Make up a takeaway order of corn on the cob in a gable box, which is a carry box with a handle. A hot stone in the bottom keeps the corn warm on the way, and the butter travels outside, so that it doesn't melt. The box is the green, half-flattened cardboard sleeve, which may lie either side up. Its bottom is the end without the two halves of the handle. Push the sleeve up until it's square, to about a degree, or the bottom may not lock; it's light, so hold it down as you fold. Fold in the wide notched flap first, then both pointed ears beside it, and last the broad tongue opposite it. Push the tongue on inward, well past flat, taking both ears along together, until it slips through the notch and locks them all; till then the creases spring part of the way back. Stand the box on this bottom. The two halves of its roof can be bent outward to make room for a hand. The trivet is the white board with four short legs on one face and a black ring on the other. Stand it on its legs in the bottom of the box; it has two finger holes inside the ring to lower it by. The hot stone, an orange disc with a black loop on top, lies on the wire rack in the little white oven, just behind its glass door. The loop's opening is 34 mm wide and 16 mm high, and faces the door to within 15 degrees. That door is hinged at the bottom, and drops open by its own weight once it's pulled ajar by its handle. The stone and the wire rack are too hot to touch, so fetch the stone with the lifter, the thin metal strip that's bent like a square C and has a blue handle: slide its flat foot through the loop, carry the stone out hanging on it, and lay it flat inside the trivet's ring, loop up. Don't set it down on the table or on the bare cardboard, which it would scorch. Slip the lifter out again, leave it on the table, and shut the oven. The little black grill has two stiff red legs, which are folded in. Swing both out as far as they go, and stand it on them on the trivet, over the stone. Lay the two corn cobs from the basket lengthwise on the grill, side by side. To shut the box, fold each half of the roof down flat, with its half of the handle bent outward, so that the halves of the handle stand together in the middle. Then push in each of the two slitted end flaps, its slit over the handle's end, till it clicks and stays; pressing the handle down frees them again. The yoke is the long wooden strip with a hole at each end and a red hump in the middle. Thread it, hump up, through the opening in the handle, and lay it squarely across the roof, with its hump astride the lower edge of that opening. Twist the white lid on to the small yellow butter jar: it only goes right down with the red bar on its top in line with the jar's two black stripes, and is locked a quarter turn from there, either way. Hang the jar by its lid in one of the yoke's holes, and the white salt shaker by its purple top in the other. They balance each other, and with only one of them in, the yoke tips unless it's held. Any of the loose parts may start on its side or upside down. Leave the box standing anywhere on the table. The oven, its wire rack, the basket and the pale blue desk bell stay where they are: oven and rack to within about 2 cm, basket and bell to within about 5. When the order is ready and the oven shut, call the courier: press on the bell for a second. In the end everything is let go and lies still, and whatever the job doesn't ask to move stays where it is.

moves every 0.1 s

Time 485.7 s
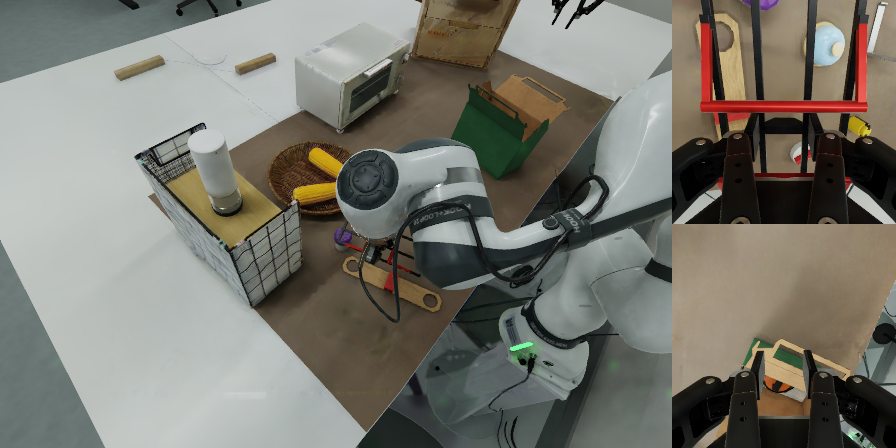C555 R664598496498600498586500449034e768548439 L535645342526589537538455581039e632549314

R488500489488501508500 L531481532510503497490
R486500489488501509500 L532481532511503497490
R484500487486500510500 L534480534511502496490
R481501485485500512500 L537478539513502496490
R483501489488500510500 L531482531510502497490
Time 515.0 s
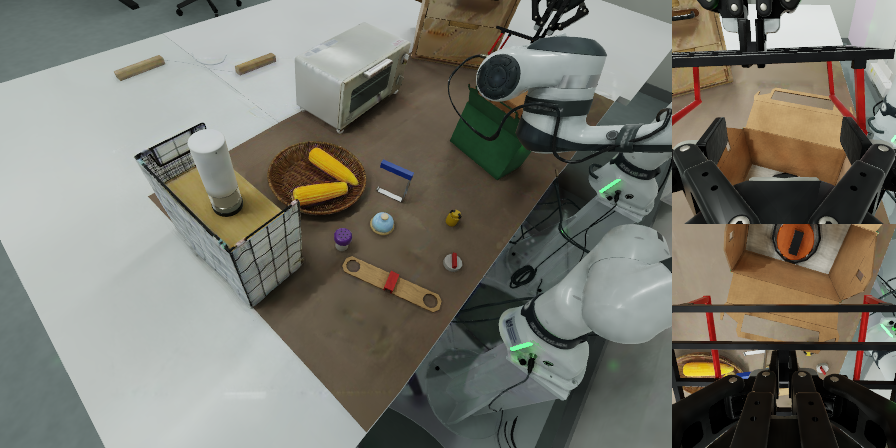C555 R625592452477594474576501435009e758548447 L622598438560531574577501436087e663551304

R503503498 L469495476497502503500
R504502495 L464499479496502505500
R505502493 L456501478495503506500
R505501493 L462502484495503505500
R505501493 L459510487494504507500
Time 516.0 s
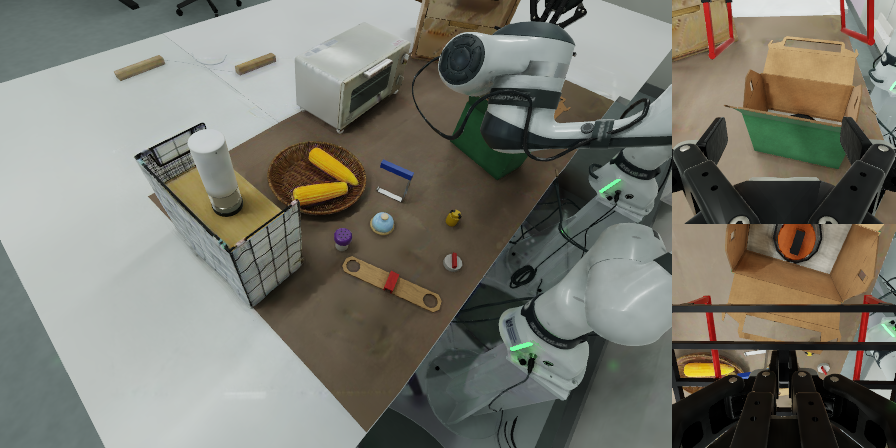C555 R625593452477594474576500435009e757548447 L599603425558548566574504433087e654549309

R514521499508508492491 L451524488492508512500
R514520500507508492491 L459519490494507510500
R515521501508509492491 L457519489494507510484
R515522503509510492491 L456521488493507510484
R517524503510511491491 L451524486492508512484
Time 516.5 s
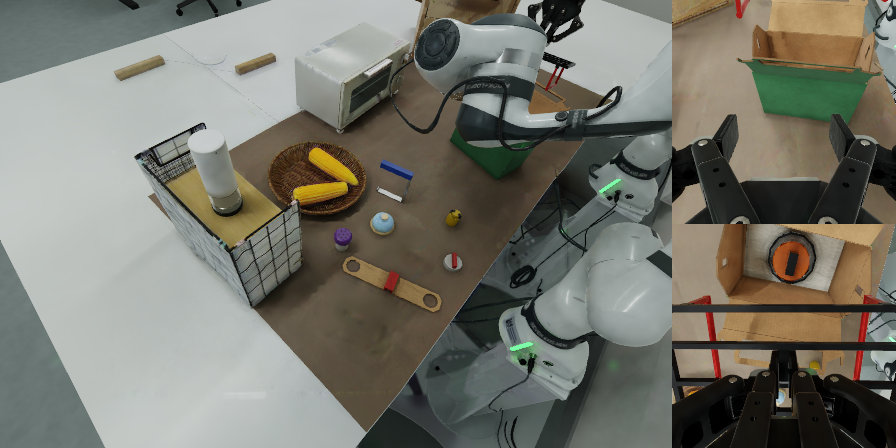C555 R628599452483597483570500428009e757548446 L587610421555560559570507429072e646548314

R515520502508509493491 L458519489493507509500
R515522502508509492491 L456520489493507510500
R516524504509510492491 L454521488493507510500
R517527504510511491491 L449524486492508512500
R515523503508509492491 L456519489494507510500
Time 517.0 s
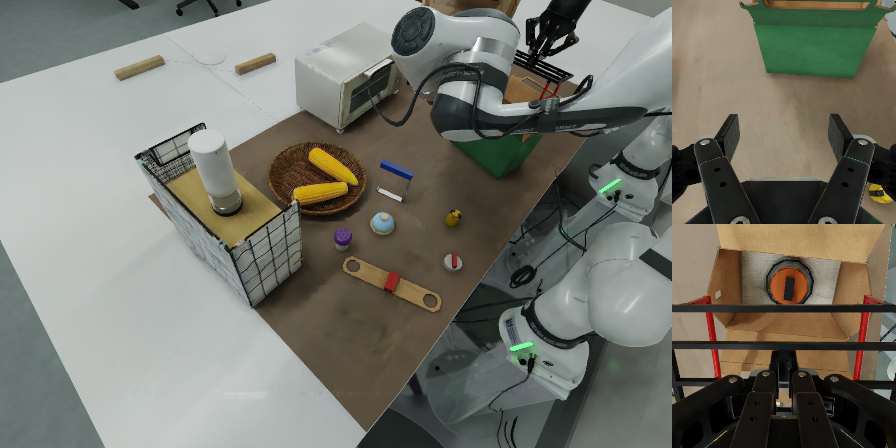C555 R631607453491599494562501422009e757548445 L574617417551570550565508424071e638548318

R513523502507508493491 L454520489494507510500
R511524503506507494491 L452522488493507511500
R511527503506506494491 L447525486492507513500
R508523502505505496491 L454520489494506511500
R506522501504504497491 L453521489494506511500
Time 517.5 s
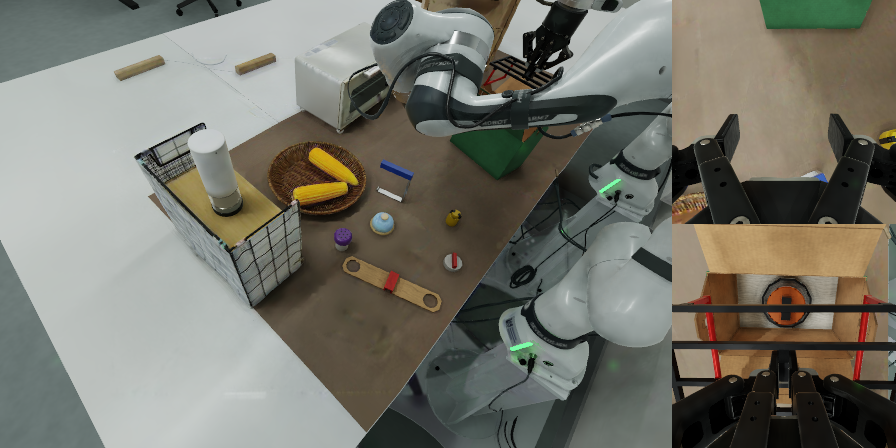C555 R634614453497600499557501418009e756548445 L561624413545579542560508420071e630549322

R503522501503503499491 L451522488493506511500
R503524502503502499491 L447524486492507512500
R502521502503502499491 L455520488494506510500
R502521502503502500492 L453520488494507510500
R502522501 L451522487493507511500
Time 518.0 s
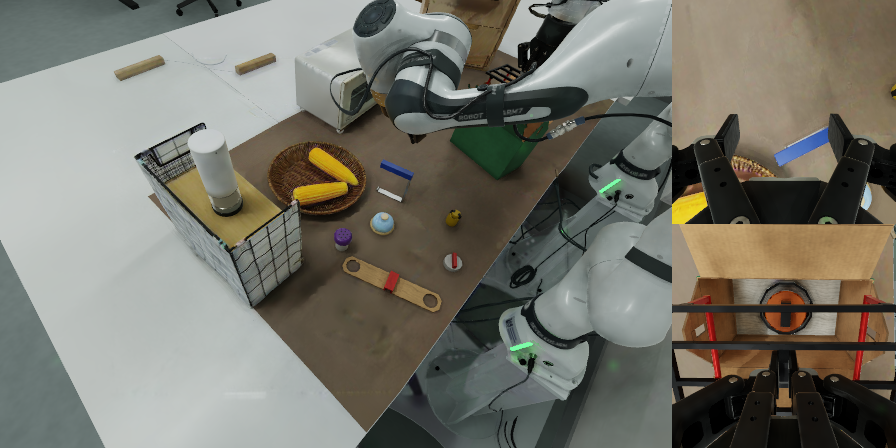C555 R634621453498600500556501417009e756548445 L549631409537587533555508417071e624551325

R502524501 L446524485492507513500
R503520501 L454519488493506510500
R503514501 L454520487493507510500
R502508501 L451521486493507511500
R502505501 L446523484492508512500
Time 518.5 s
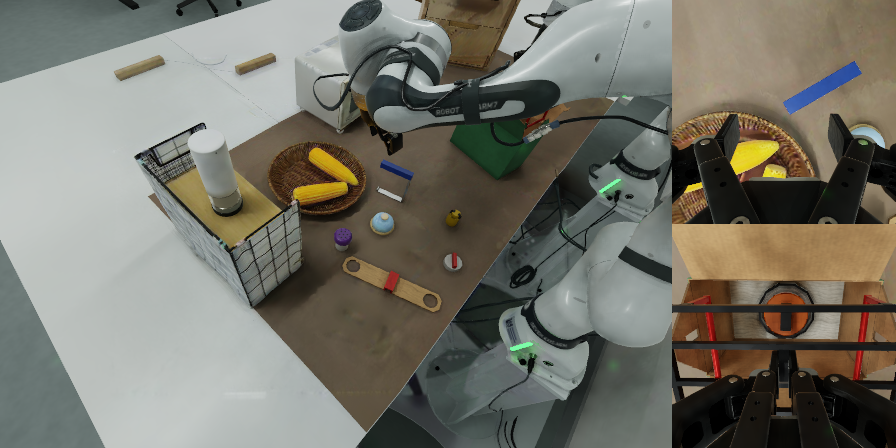C555 R635626453498600500556501417009e756548445 L536638405528593524550507414071e618553329

R502504501 L454519487493507510500
R502504501 L453520487493507510500
R502504501 L451521487493507511500
R502504501 L447523485492508512500
R502503500 L455519487493507509500
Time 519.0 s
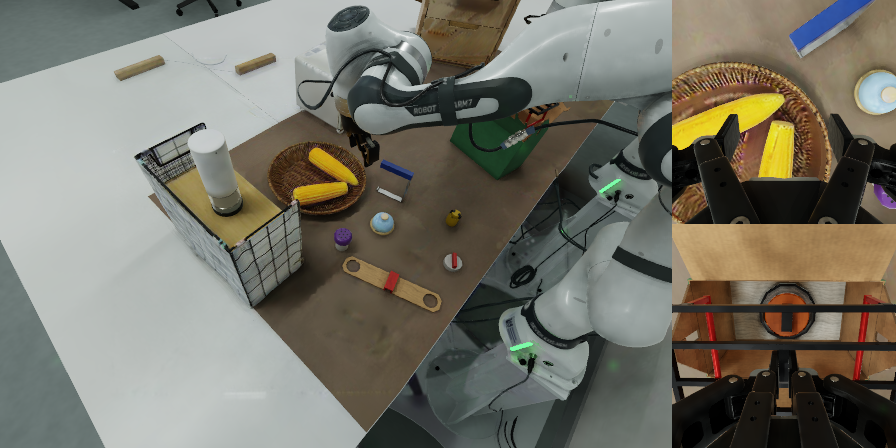C555 R635626454498600501555502417009e756548445 L523644401518597516545506411071e613555331

R502502500 L454520487493507510500
L451521487492508511500
R501499501 L447523485491508512500
R501499502 L456519488493507509500
R501499502 L460521490493507508500
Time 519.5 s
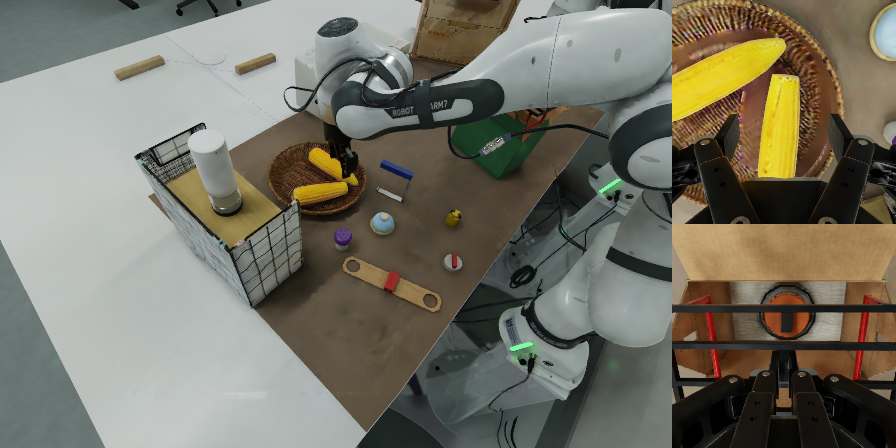C555 R635627453498600502555503417009e756548445 L509652397507600507541503409071e606559334

R501499502 L463521491494507508500
R501499501 L465521491494507508500
R501499501 L468520491494506507500
R501499501 L474515493495506505500
R501499501 L479514494496505503500
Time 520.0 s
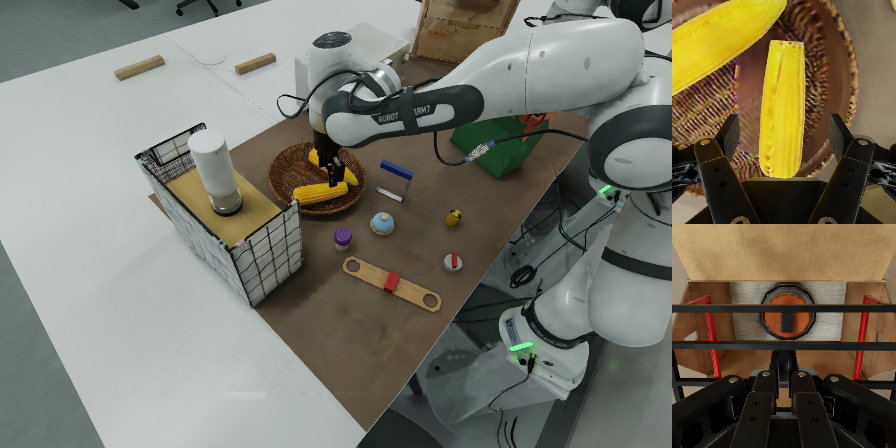C555 R635627453498600502555503417009e756548445 L502659395501600502538501407071e603562337

R501499501 L483513495497504503500
R501499501 L485513495498504502500
R501499501 L487513495498504502500
L488513495498504502500
L489513495498504502500
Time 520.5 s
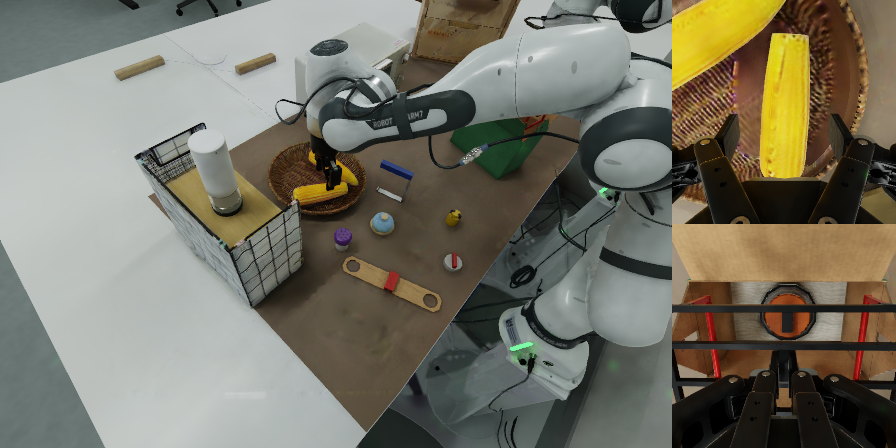C555 R635627453498600502555503417009e756548445 L501662395501600501537501407071e601563337

L489514495498504502500
L490511494498504502500
L491509494498504502500
L491506494498504502500
L492504494498504502500
